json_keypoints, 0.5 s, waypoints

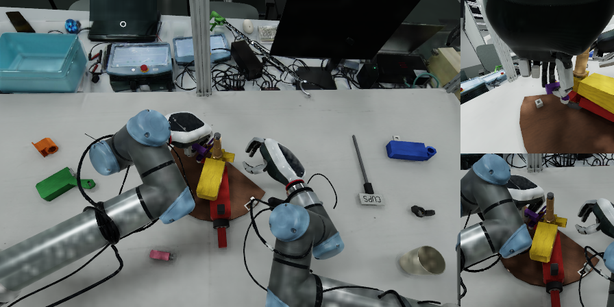R 588 -145 127, 27 88 -39, 96 -28 4, 35, tips -29 111 191, -30 160 192, -52 159 185, -19 106 114, -62 116 85. L 645 15 101, -28 -43 -86, -82 57 -2, 20, tips -66 -109 174, -63 -151 176, -84 -159 173, -37 -102 119, -79 -117 77. Camera 186 -29 844, 50 -7 -86, -6 -100 5
{"right": {"points": [554.7, -250.5, 173.6, 561.3, -137.3, 125.7, 613.9, -152.8, 127.7], "thumb": [-29.4, 110.7, 190.8], "index": [-30.1, 160.2, 192.0], "middle": [-51.5, 159.3, 185.0], "ring": [-18.6, 106.0, 113.9], "little": [-62.2, 116.1, 84.8]}, "left": {"points": [678.1, 66.7, 203.5, 628.1, 26.2, 100.3, 661.1, 3.6, 101.0], "thumb": [-65.6, -109.4, 173.8], "index": [-62.9, -150.8, 176.0], "middle": [-83.7, -159.0, 172.9], "ring": [-37.0, -101.9, 119.1], "little": [-79.5, -117.0, 76.9]}}

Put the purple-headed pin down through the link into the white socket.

{"right": {"points": [554.5, -250.7, 173.6, 558.7, -136.8, 125.5, 616.3, -153.8, 127.7], "thumb": [-29.5, 111.3, 190.4], "index": [-30.1, 159.5, 191.7], "middle": [-51.5, 159.2, 184.9], "ring": [-18.5, 106.1, 113.8]}, "left": {"points": [679.0, 67.8, 277.4, 624.1, 30.6, 174.1, 666.8, 1.3, 175.0], "thumb": [-65.7, -107.9, 174.7], "index": [-63.2, -152.7, 177.1], "ring": [-36.8, -102.0, 118.9]}}
